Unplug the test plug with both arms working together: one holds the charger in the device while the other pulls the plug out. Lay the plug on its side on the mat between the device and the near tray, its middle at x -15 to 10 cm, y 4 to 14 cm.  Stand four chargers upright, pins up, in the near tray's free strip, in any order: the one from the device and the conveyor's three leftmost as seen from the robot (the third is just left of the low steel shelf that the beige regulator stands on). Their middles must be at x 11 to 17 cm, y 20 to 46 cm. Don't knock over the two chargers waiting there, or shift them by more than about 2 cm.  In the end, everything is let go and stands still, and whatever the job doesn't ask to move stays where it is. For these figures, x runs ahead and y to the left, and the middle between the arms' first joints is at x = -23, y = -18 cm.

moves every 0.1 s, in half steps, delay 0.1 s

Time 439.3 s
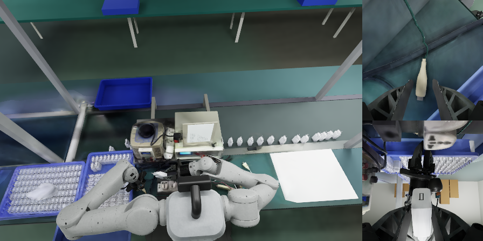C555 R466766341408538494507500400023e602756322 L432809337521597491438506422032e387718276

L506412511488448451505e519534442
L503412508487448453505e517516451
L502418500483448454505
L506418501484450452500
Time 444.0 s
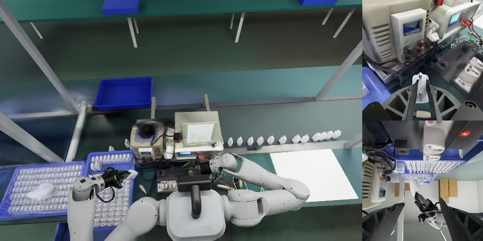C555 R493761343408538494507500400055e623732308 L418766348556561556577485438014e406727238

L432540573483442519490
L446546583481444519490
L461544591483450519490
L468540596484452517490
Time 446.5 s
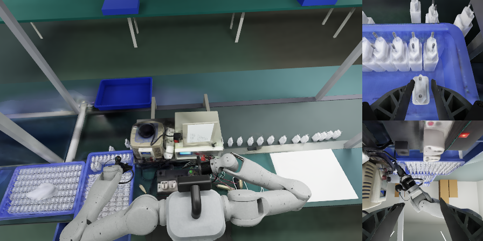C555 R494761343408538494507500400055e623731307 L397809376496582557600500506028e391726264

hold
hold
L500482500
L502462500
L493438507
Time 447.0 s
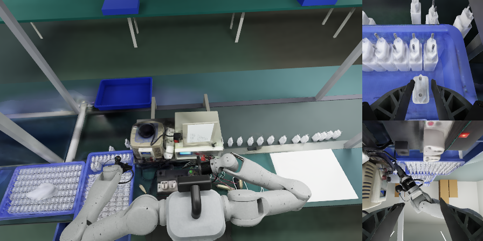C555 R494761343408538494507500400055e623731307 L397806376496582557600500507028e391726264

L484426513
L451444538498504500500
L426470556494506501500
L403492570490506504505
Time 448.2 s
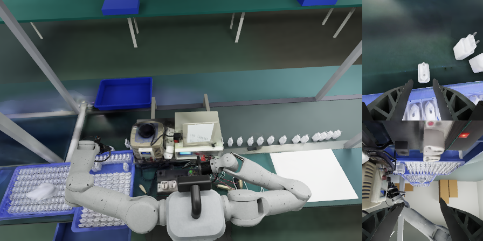C555 R494761343408538494507500400055e623731307 L364798401502588547600500497032e390702306

hold
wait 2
L504522512500496500500
L507542521500494500500
L508556523
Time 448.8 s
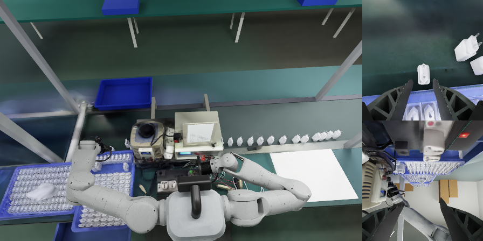C555 R494761343408538494507500400055e623731307 L364801402501588548600499499032e391703308

L503556522
L502548516
L502538512
L499522506500500500467e517502530
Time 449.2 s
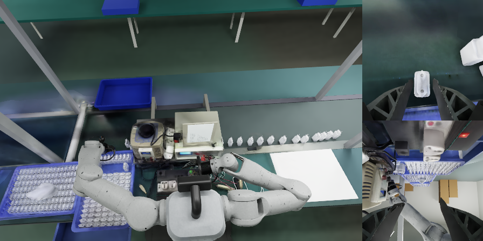C555 R494761343408538494507500400055e623731307 L365810407500588547600500500032e394707317

L500508502500500500467e514492522
L496500501498502502480
L499496504500500502487
L500498502500500502487
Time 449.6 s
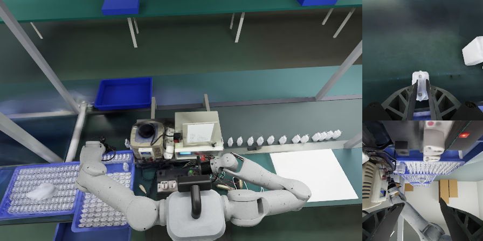C555 R494761343408538494507500400055e623731307 L365812407500588547600500500014e396707320

L500498502502500500487
hold
hold
hold
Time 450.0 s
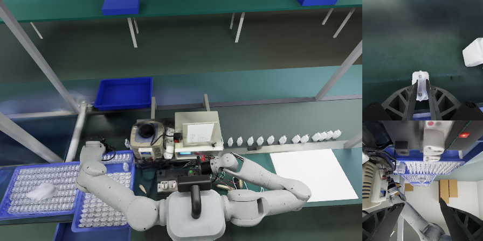C555 R494761343408538494507500400055e623731307 L365812407500588547600500500014e396706320

hold
L500470500
L500440500
L499394506
L500368510
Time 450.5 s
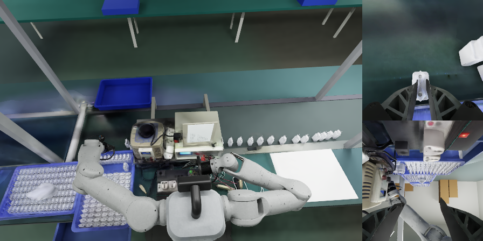C555 R494761343408538494507500400055e623731307 L365805406500589546600500500014e395702316

L498366500
L498382486
L491434439504496499490
L487472403504494499490
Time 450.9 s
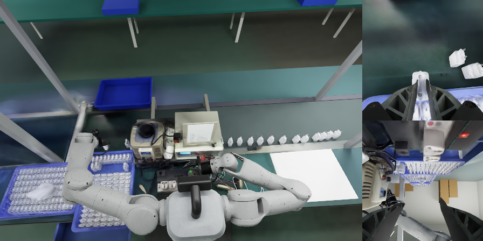C555 R494761343408538494507500400055e623731307 L364784402499589546600501500014e391694304

L490498384505492495490
L500494395509492495490e504700344
L490490396506492499490e512682354
L489496390506492497490e518694354
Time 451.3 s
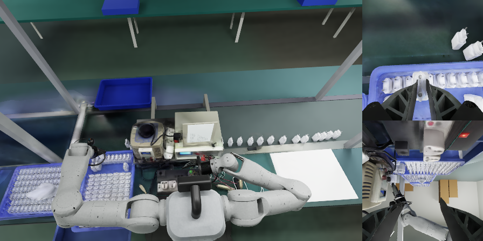C555 R494761343408538494507500400055e623731307 L361783386497589545600501503014e387699285

L496500412505494495490e517698372
L504504435507494495490e516700392
L512504458507496493490e515700415
L517504477507498493490e514692435
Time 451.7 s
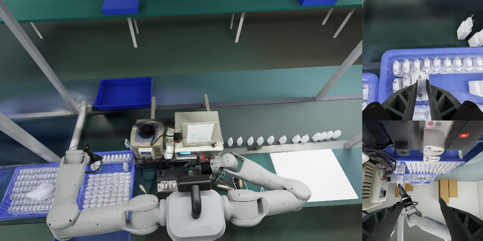C555 R494761343408538494507500400055e623731307 L358783375495590544600503506014e388700275

L521502495507500493490e513680453
L521498507507502495490e513666468
L523496515507502495490e513648480
L524494523507502495490e511628490
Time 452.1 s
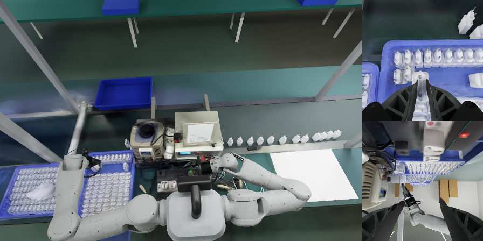C555 R494761343408538494507500400055e623731307 L357784370495590544600502507014e388709269

L525492529507502495490e510606498
L526490534508502497490e507582507
L524488535510504496490e505554509
L514484526510502496490
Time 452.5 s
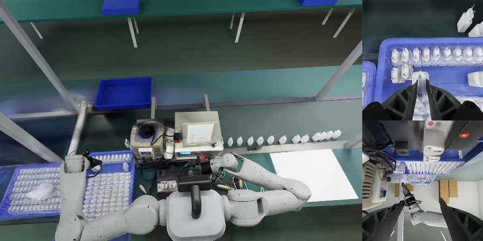C555 R494761343408538494507500400055e623731307 L360785371496589545600501507014e389720267

L501490508
L498498500
hold
hold
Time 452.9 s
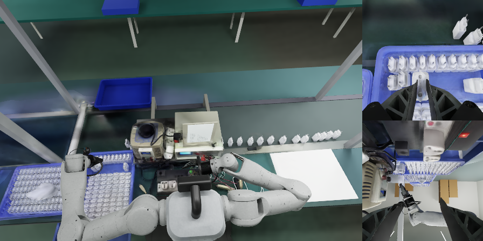C555 R494761343408538494507500400055e623731307 L360783373497588547600500506014e389723268

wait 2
L500532500
L500564500
L501596496
L500608498e488466528
L501582496e488462530
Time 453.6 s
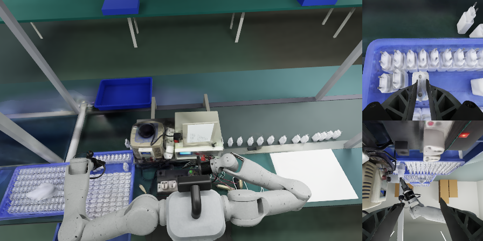C555 R494761343408538494507500400055e623731307 L360796374498587549600499507014e389723269

L500558486490502504490
L499538494
L500532500
L499522496500500500517
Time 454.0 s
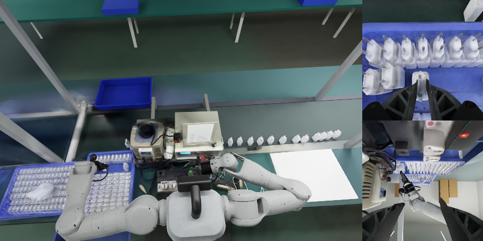C555 R494761343408538494507500400055e623731307 L361807374497588547600500506014e388718274

L499508496500500500517
L500502500500500500513
hold
hold
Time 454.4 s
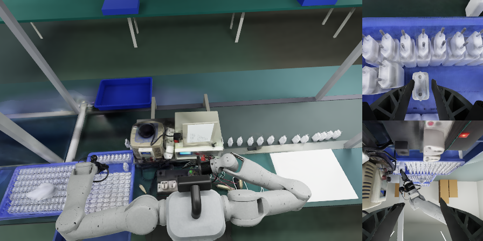C555 R494761343408538494507500400055e623731307 L361809373497588547600500506029e387718274

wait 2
L500478500
L500458500
L513430520
L526416534
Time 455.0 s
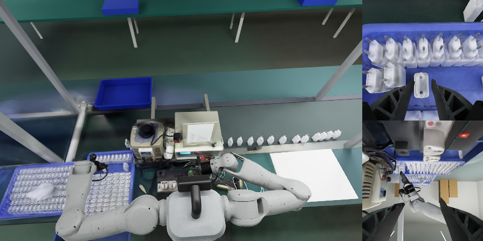C555 R494761343408538494507500400055e623731307 L361804373497589546600500507029e388718273

L550440573506500501500
L570478597506498501500e487448575
L585504606504500501500e492430604
L589520604502500502500
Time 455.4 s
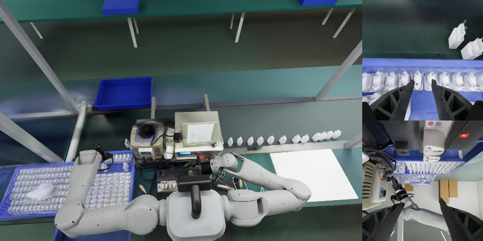C555 R494761343408538494507500400055e623731307 L371794389496586551600499510029e387713282

L586528596500500502506
L582526597500500502506
L564520575
L549516553500502502500
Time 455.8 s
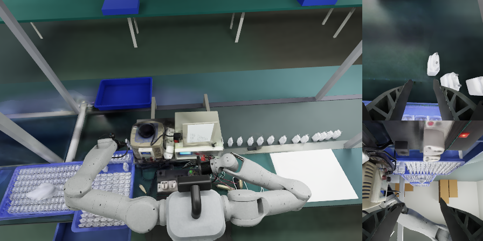C555 R494761343408538494507500400055e623731307 L387797409495585553599499512034e389704303

L522508527e508510527
L511504506e501510506
L499504496
L499504496
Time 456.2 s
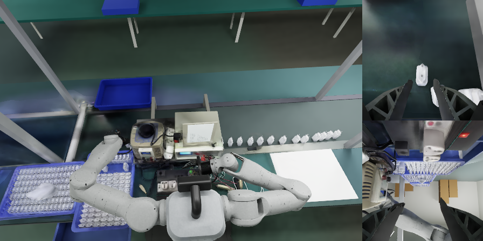C555 R494761343408538494507500400055e623731307 L391798415494584553599500511034e391704310

hold
hold
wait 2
L498518510484502498500
L497534523469506499500
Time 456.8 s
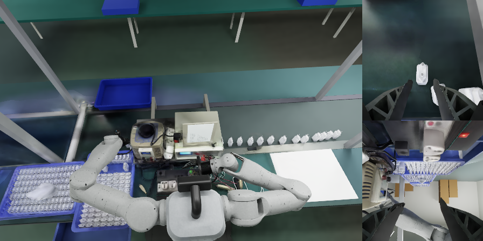C555 R494761343408538494507500400055e623731307 L391800414495586551599499511034e392704312

L502544536480506501500
L501554534492502501500
L501552518
L502540516
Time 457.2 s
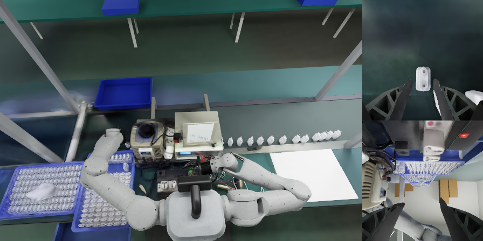C555 R494761343408538494507500400055e623731307 L391808420496591541600500509034e399706325

L504522510500500500465
L503510504500500500465e500514500
L501500504500500500479e497508496
L500500500500500500486
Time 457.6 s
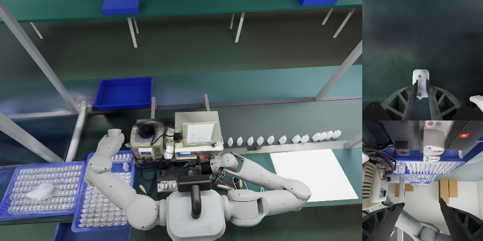C555 R494761343408538494507500400055e623731307 L391812421496592540600500509014e401710328

L500500500500500500486
L500498502502500500486
hold
hold
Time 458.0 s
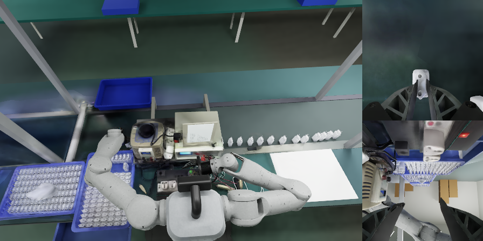C555 R494761343408538494507500400055e623731307 L391812421496591540600500509014e401710327

L500468500
L500438498
L499392504
L501366504
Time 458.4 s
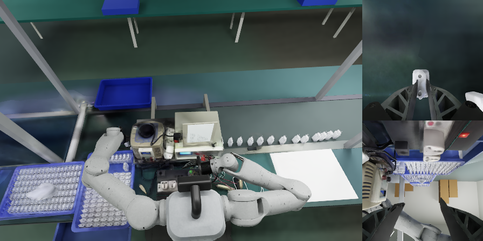C555 R494761343408538494507500400055e623731307 L391805420496592539600500509014e399707324

L495368493
L488386476e468480434
L467438430e457508405
L456478400504502497490
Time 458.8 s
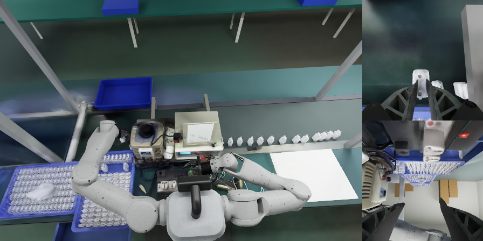C555 R494761343408538494507500400055e623731307 L389783415496592540600501508014e393701312

L446504375
L450504376
L453504380
L454504386504500497490
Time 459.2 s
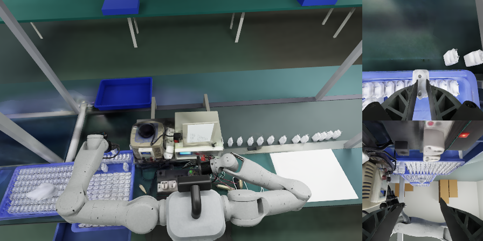C555 R494761343408538494507500400055e623731307 L379783391497592539600501506014e387708288

L465500414
L470512424
L487512457
L494504485
